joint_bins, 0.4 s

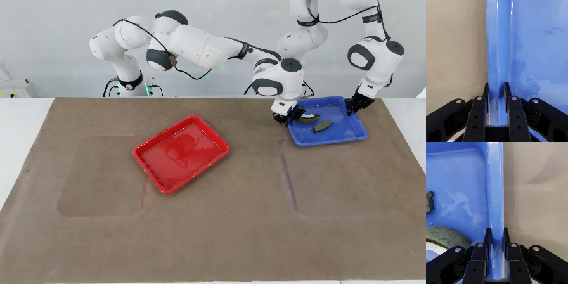R joints 42 57 36 -65 -26 125 70, 317 340 23, -4 25 -97, 10 -96 -25, 18. L joints 25 -23 15 -165 8 143 29, 254 649 25, 0 0 -100, 12 -99 0, 21. Camera 1044 -39 897, -58 4 -81, 3 100 2

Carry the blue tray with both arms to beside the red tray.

128 127 129 129 128 126 128 1 128 124 128 129 128 123 128 1
